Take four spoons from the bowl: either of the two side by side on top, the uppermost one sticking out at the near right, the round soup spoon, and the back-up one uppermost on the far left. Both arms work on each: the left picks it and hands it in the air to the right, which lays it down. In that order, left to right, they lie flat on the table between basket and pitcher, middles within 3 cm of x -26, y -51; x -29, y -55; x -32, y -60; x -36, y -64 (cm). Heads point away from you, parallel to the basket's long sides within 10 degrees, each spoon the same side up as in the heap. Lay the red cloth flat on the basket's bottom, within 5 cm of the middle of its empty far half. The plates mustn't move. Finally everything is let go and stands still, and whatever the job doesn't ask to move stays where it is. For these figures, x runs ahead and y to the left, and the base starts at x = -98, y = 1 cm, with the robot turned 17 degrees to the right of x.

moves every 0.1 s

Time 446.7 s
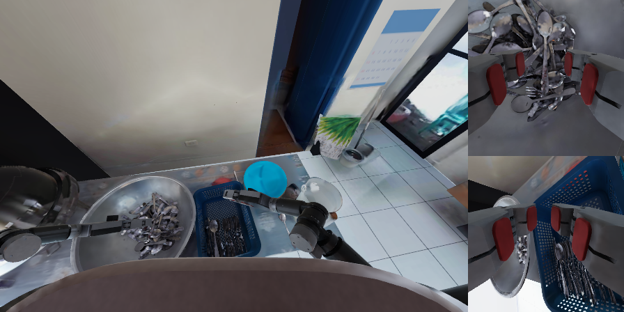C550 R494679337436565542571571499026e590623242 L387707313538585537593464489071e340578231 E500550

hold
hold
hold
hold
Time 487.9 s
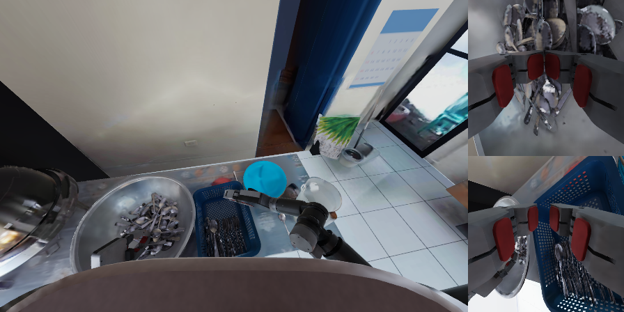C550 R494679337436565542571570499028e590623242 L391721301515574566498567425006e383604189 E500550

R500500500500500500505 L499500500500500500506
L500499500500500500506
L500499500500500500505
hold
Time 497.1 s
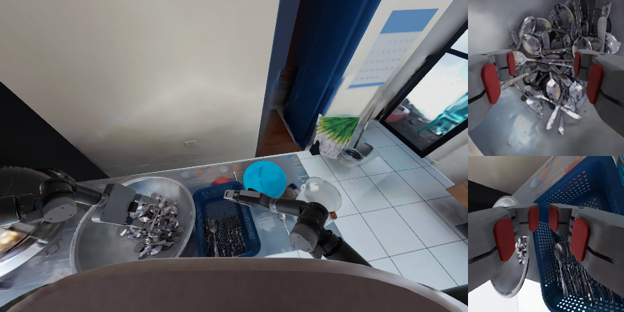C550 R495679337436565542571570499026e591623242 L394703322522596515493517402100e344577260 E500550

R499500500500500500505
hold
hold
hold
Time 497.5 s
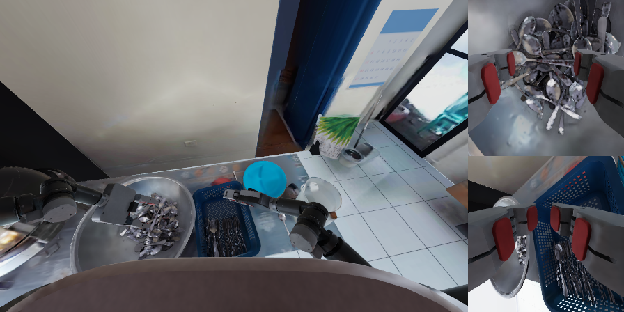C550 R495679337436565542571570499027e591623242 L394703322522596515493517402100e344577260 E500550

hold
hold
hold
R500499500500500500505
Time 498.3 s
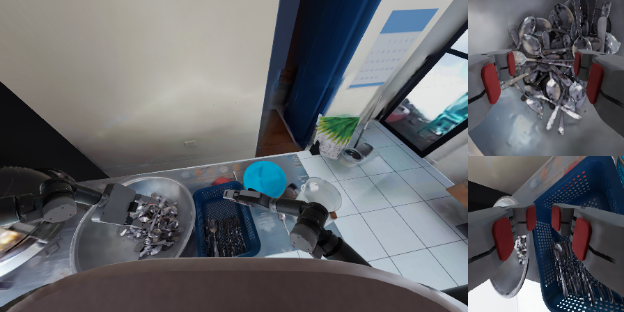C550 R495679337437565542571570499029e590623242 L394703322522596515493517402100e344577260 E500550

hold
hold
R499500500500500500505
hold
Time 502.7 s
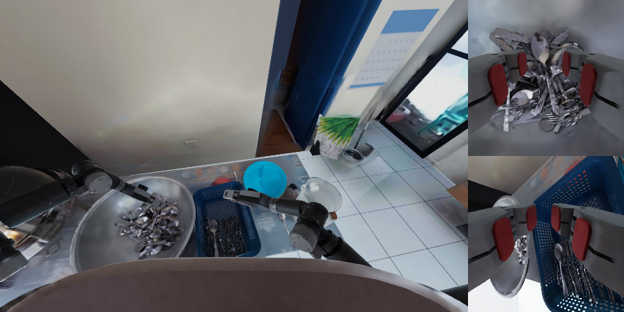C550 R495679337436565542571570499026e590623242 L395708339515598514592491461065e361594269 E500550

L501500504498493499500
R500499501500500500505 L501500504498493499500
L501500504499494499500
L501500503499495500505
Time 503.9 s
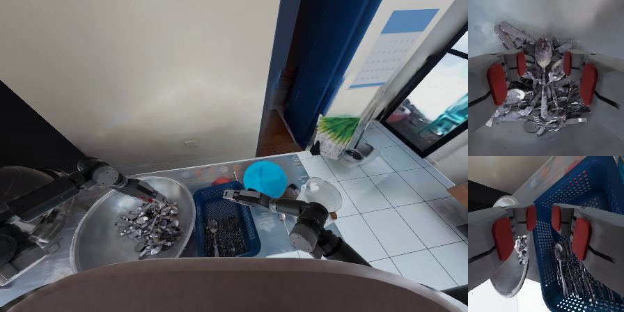C550 R495679337436565542571570499031e590623242 L395709342514598513598488483068e366595272 E500550

L500500503499496500500
L501500503499495500500
L501500502499495499505
hold
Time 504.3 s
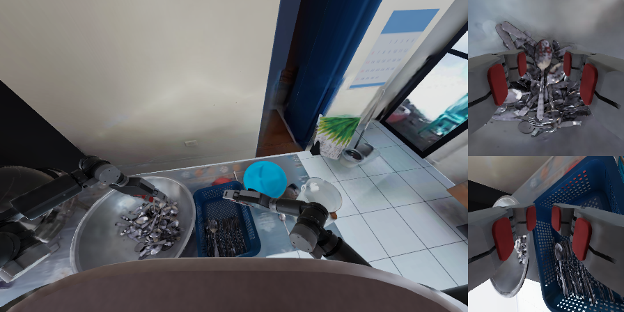C550 R495679336437565542571570499031e590623242 L396709344514598513599487490066e367596273 E500550

hold
L500499501500500500507
R500499500500500500506
hold
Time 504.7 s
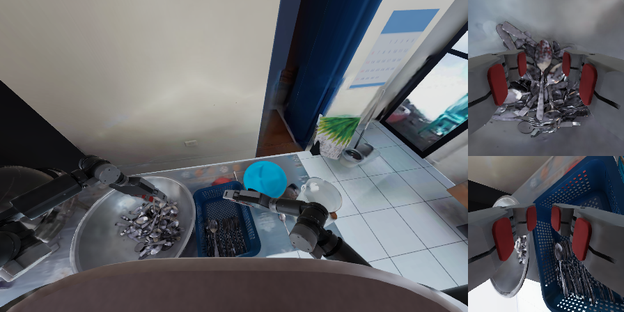C550 R495679336437565542571570499026e590623242 L396709344514598513599487491066e367595273 E500550

L500500500500500500505
hold
hold
hold
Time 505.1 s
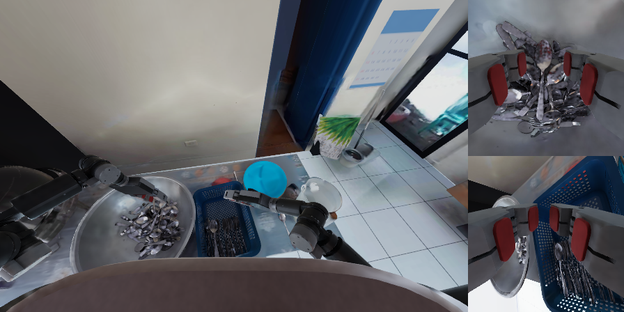C550 R495679337437565542571570499024e590623242 L396709344514598513599487491067e367596273 E500550

hold
L500499500500500500506
hold
hold
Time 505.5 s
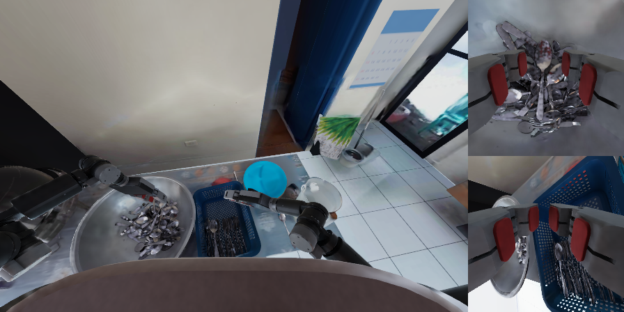C550 R495679337437565542571570499027e590623242 L396709344514598512599487491066e367596273 E500550

R500500500500500500505 L500500500500500500507
hold
hold
L500499500500500500505
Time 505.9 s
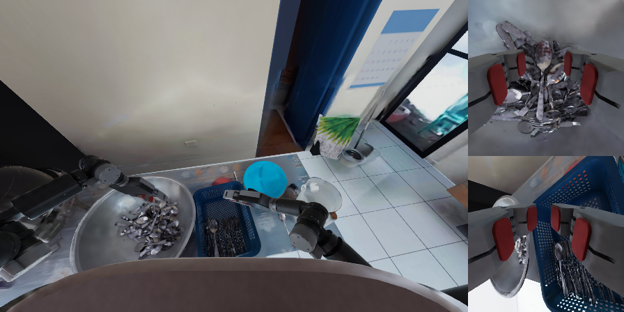C550 R495679337437565542571570499029e590623242 L396709344514598512599487491066e367596273 E500550

hold
hold
hold
R500499500500500500506
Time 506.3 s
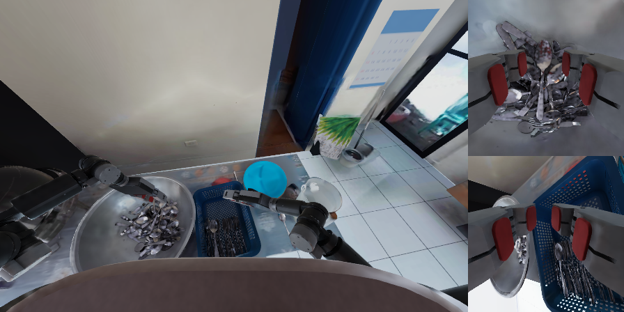C550 R495679337437565542571570499030e590623242 L396709344514598512599487491066e367596273 E500550

hold
hold
R500500500500500500505
L500500500500500500506
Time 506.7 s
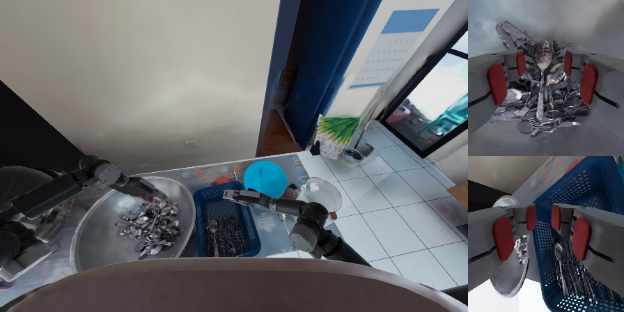C550 R495679337437565542571570499027e590623242 L396709344514598512599487491067e367596273 E500550

hold
hold
L501500500500500500506
hold
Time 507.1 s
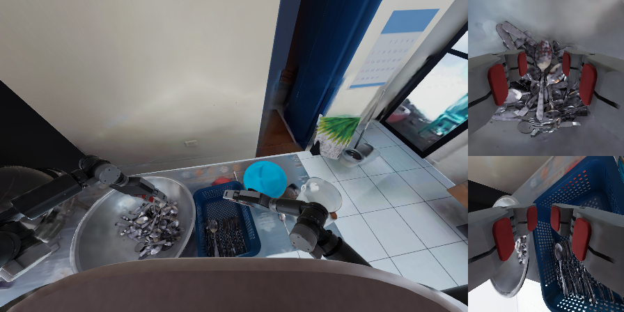C550 R495679337437565542571570499025e590623242 L396709344514598512599487491066e367596273 E500550

hold
R500499500500500500506
hold
L500499500500500500506
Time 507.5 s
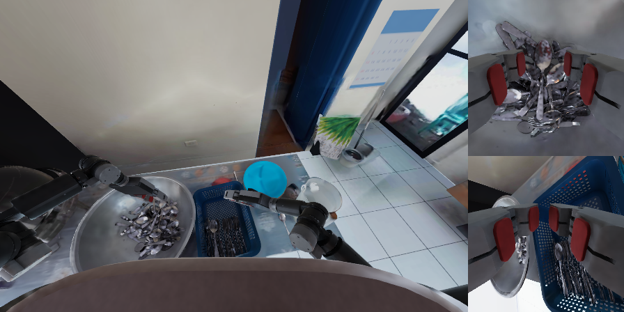C550 R495679337437565542571570499026e590623242 L396709344514598512599487491067e367596273 E500550

hold
hold
L500500500500500500506
hold
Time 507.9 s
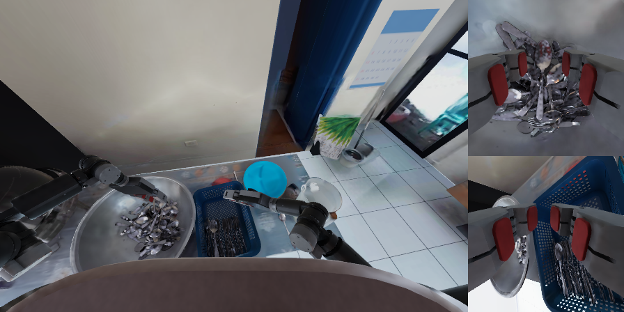C550 R495679337437565542571570499029e590623242 L396709344514598512599487491065e367596273 E500550

hold
hold
hold
R500500500500500500506 L499499500500500500505
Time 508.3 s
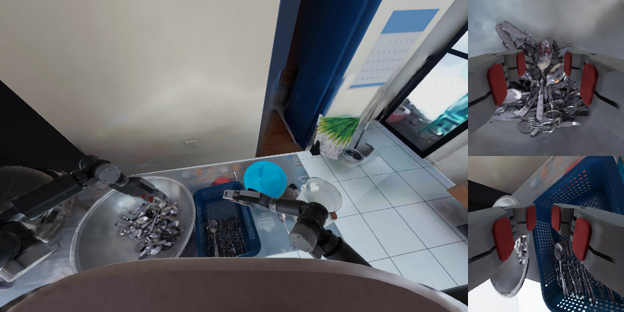C550 R495679336437565542571570499030e590623242 L396709344514598512599487491068e367596273 E500550

hold
hold
L500500500500500500507
hold
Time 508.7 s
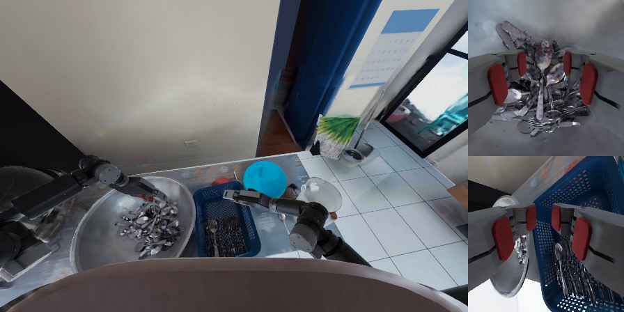C550 R495679336437565542571570499028e590623242 L396709344514598512599487491065e367596273 E500550

hold
L500499500500500500506
R500499500500500500506
hold
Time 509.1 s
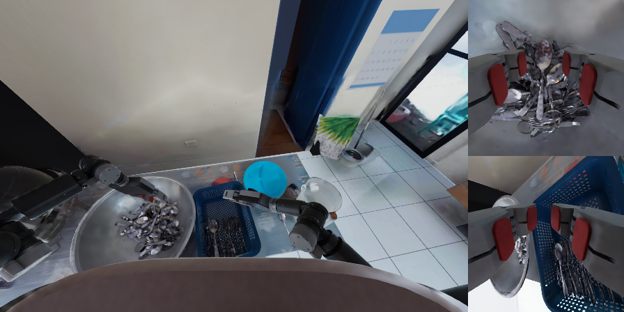C550 R495679336437565542571570499029e590623242 L396709344514598512599487491064e367596273 E500550

L500500500500500500506
R500500500500500500505
hold
hold
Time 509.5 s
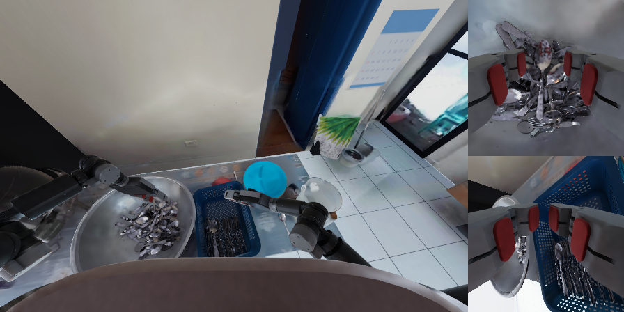C550 R495679336437565542571570499026e590623242 L396709344514598512599487491065e367596273 E500550

R500499500500500500505
L500500500500500500505
hold
hold
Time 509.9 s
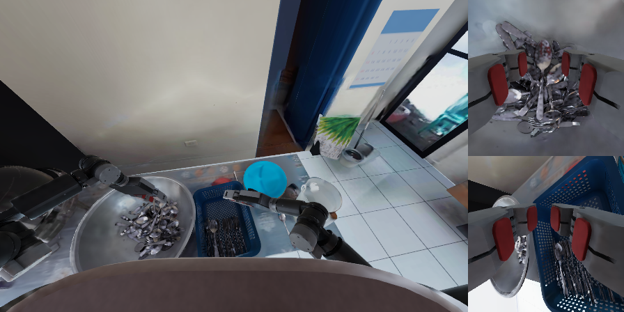C550 R495679336437565542571570499029e590623242 L396709344514598512599487491065e367596273 E500550

L500499500500500500507
hold
hold
R500499500500500500506 L500500500500500500505
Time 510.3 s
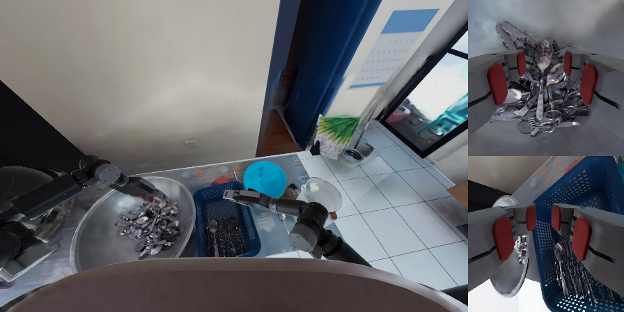C550 R495679336437565542571570499030e590623242 L396709344514598512599487491065e367596273 E500550

hold
hold
hold
hold
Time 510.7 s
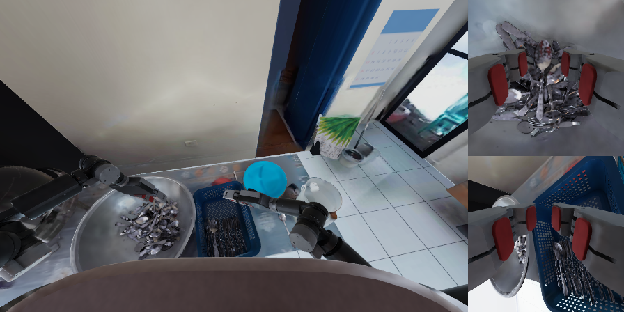C550 R495679336437565542571570499028e590623242 L396709344514598512599487491065e367596273 E500550

L500499500500500500507
hold
R500500500500500500506
L500500500500500500505
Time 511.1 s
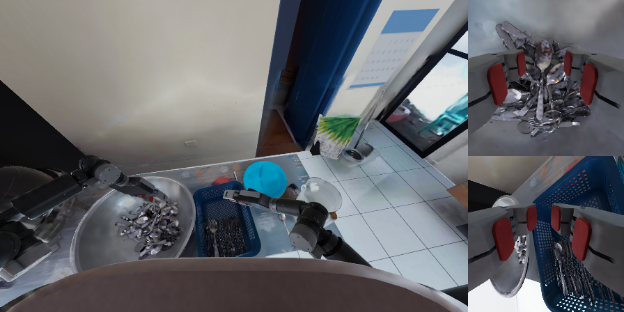C550 R495679336437565542571570499026e590623242 L396709344514598513599487491066e367596273 E500550

hold
R500500500500500500505
hold
hold
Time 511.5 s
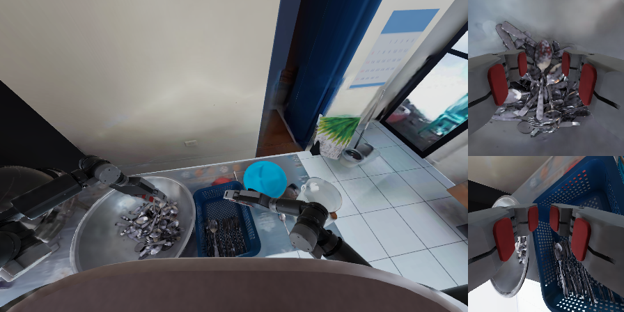C550 R495679336437565542571570499026e590623242 L396709344514598513599487491066e367596273 E500550

L500499501500500500505
hold
hold
L500500500500500500505
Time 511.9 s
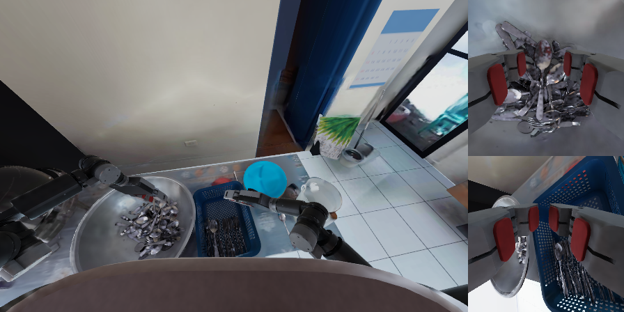C550 R495679336437565542571570499023e590623242 L396709344514598512599487491068e367596273 E500550

R500499500500500500506
hold
L500499500500500500505
R500500500500500500505 L500504500498501501491
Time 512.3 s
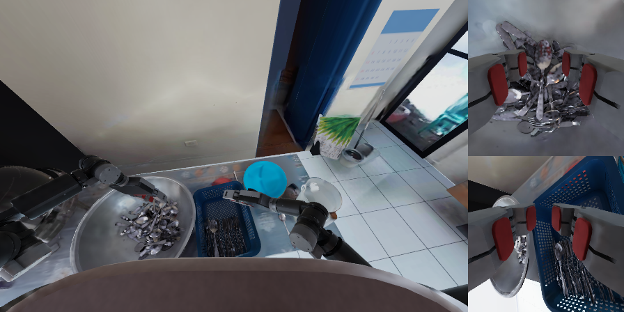C550 R494679336437565542571570499031e590623242 L395709344514598512599487491053e368595274 E500550

L501508501496501502494
L501508501495501502511
L503507502495502501500
L503506502496501501500
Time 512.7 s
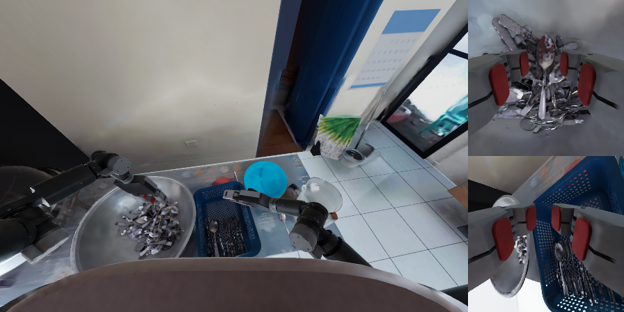C550 R495679337437565542571570499028e590623242 L396713344512599504599489490058e376593282 E500550

L503505502497501501505
L502504502
R500499500500500500505 L502503502498500501500
L501504500497501501500
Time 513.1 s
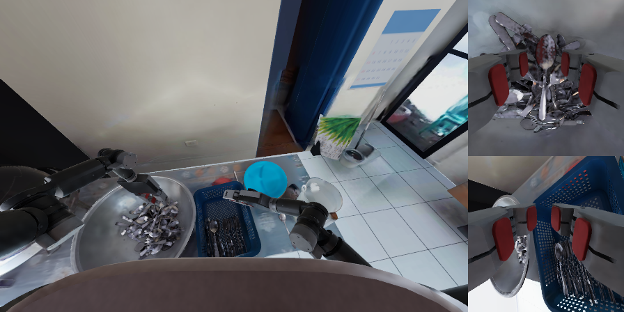C550 R495679336437565542571570499026e590623242 L396716344510599500599490489057e384589288 E500550

L502503501
L500503500498500501500
L502503502498500501505e515497510
Re497519503 L502502502497500501500e507506508
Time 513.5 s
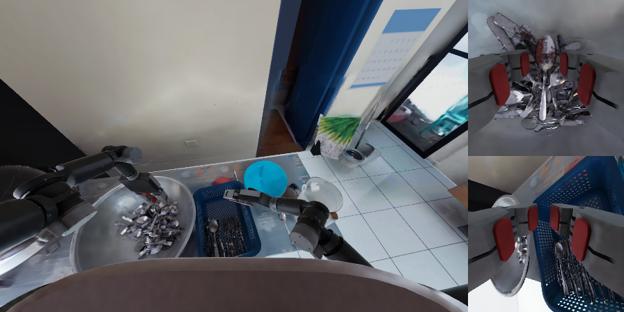C550 R495678336437565541571570498025e590624242 L396715344509600498599491489056e392584293 E500550

L501505501
R500500500500500500505 L501505501498501500505
R501497499e495519505 L500503501e501511504
R500496500 L500504502
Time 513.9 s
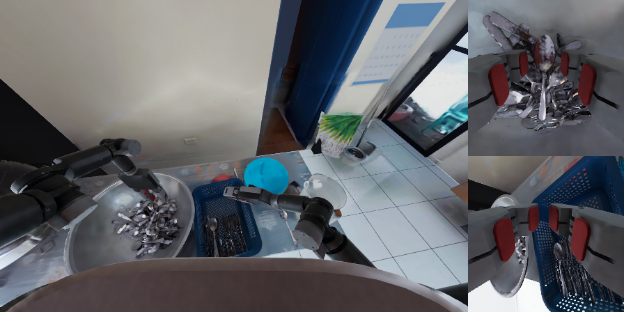C551 R494675336437565542571570498027e588626242 L396712345509600495599491487059e392583295 E500550

R500497500500500500505 L501505502499500501500
R501494499 L501503500
R501494500 L501504501499501500500
R501495499 L500503500498501500500
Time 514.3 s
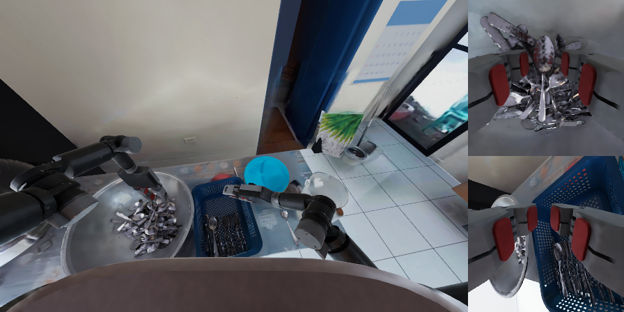C550 R494669337437565542571570498029e586623244 L396707345508600494599491487056e392579297 E500550

R500495500e493518507 L500503501
R500497501 L500505502498500501506
L500505502
R500495500500500500505 L501504501
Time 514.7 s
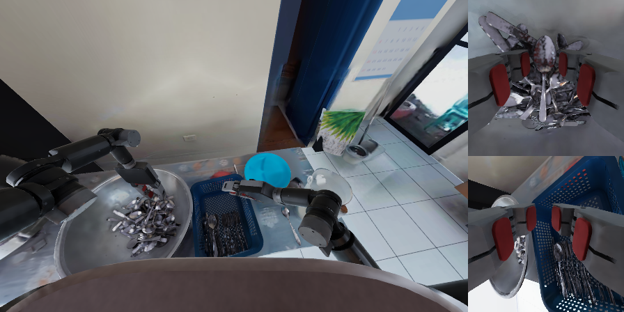C550 R494661335437565542571570498031e585621244 L396700344507599492599492487053e393575296 E500550

R501493499 L500502500499500500505
R501493499e495508506 Le500506502
R500495500500500500505e496509505
L500502502500500500508
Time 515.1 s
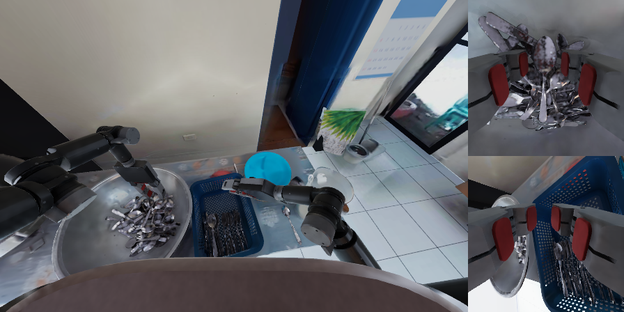C551 R489660335437565542571570498027e579623245 L391700344507599492599492486059e388576297 E500550

R501497499
R501497499 L500498499
R500498500500500500505 L500498500499500500508
hold
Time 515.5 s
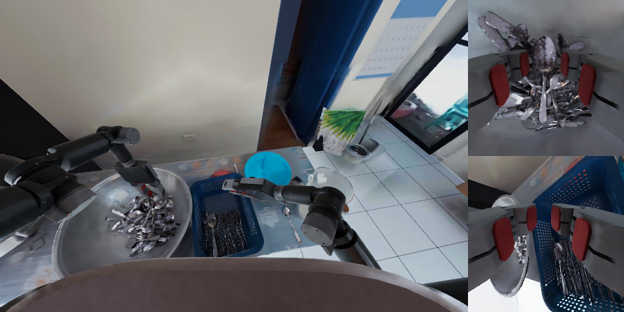C551 R489660335437565542571570498026e579623245 L391700344507599492599492486056e388576297 E500550

hold
L500500500499500500507
hold
hold
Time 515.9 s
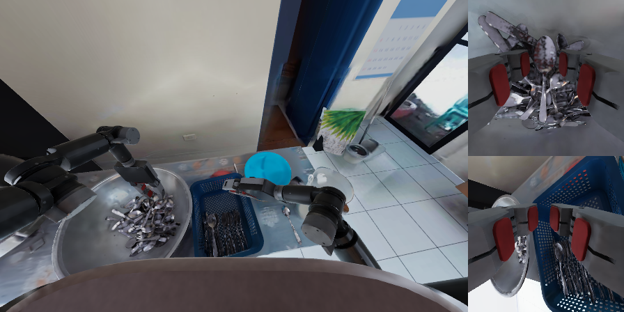C551 R489659335437565542571570498025e578623245 L391700344507599492599492486057e388576297 E500550

L500500500500500500506
R500501500500500500505
hold
L500501500500500500505
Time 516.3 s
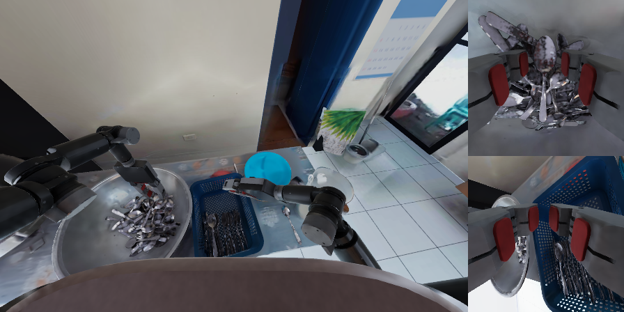C551 R489659335437565542571570498027e578623245 L391700344507599492599492486057e388576297 E500550

hold
hold
L500501500500500500505
hold
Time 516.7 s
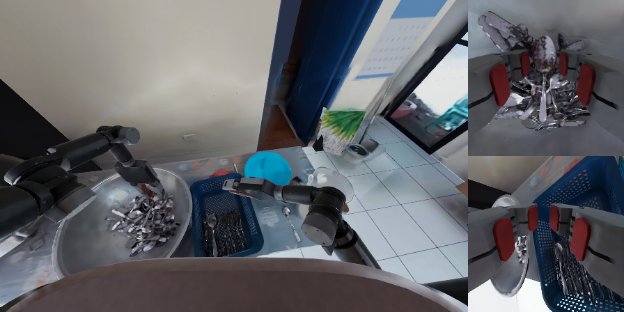C551 R489659335437565542571570498028e578623245 L391700344507599492599492486056e388576297 E500550

R500500500500500500505
hold
hold
R500501500500500500505
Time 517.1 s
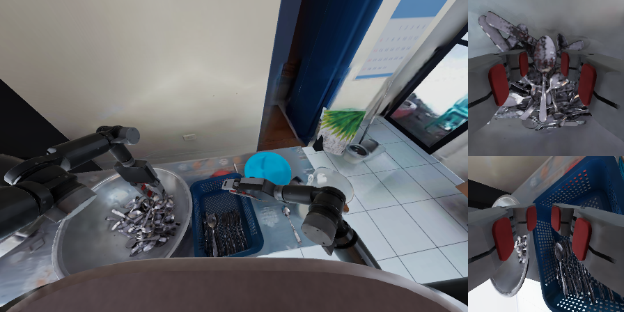C551 R489659335437565542571570498030e578623245 L391700344507599492599492486059e388576297 E500550

hold
hold
L500500500500500500505
R500500500500500500506
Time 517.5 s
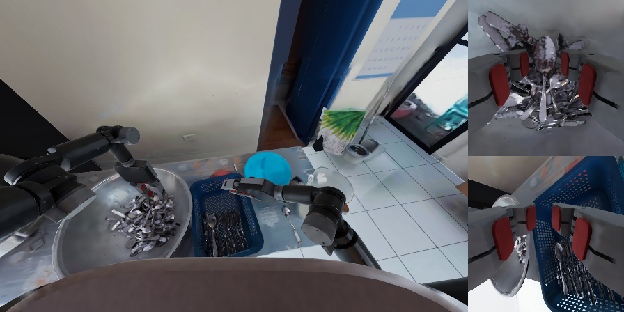C551 R489659335437565542571570498030e578623245 L391700344507599492599492486056e388576297 E500550

hold
L501501500500500500505
hold
hold
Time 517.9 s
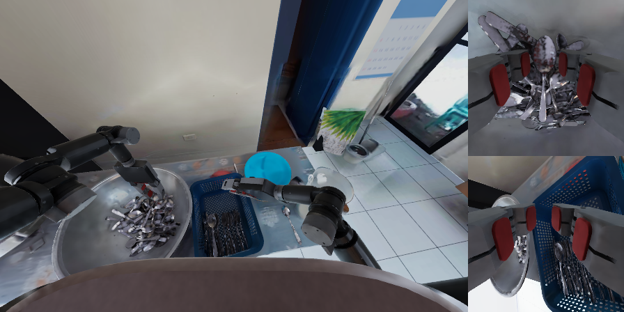C551 R489659335437565542571570498031e578623246 L391700344507599492599492486053e388576297 E500550

L500500501500500500506
hold
hold
L500501500500500500507
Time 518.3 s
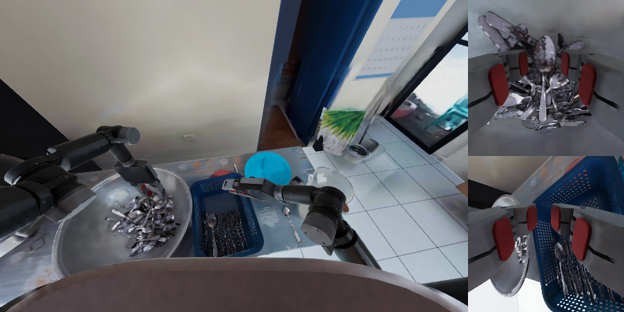C551 R489659335437565542571570498026e578623246 L391700344507599492599492486059e388576297 E500550

hold
R500501500500500500506
L500501500500500500508
hold
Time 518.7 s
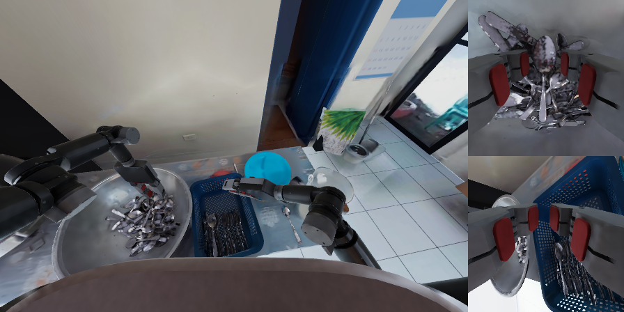C551 R489659335437565542571570498026e578623246 L391700344507599492599492486055e388576297 E500550

hold
L500500500500501500507
hold
hold
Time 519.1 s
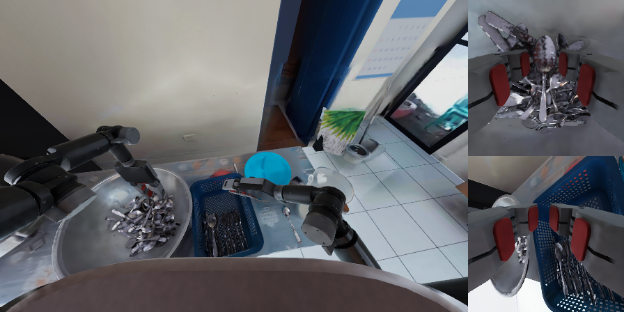C551 R489659335437565542571570498024e578623246 L391700344507599491599492486054e388576297 E500550

L500501500500500500505
hold
hold
L500501500500500500508
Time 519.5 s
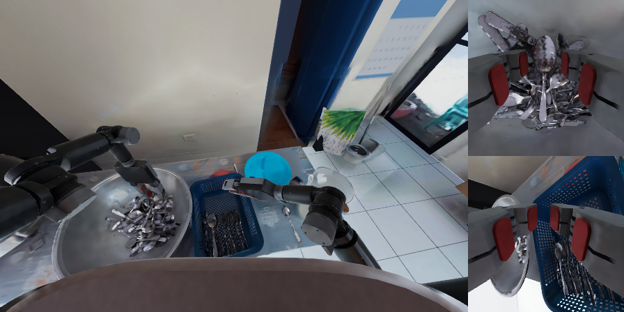C551 R489659335437565542571570498026e578623246 L391700344507599491599492486060e388576297 E500550

hold
hold
L500500500500500500507
hold
